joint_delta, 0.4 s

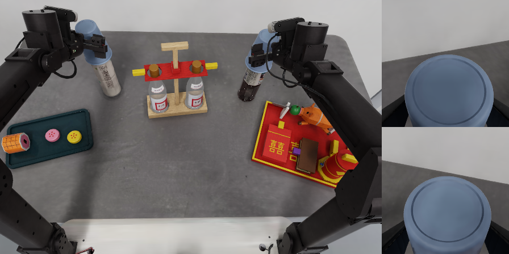R joints 2 98 81 -11 -12 -7, 524 -246 241, 83 23 -50, 27 -96 0, 68. L joints -2 103 87 -12 10 6, 544 252 242, 84 -21 -50, -24 -97 1, 69. Camera -2 -12 747, 46 -3 -89, -1 -100 3

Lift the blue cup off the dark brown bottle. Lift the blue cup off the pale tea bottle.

R472473592373476485459 L512515674334510506460
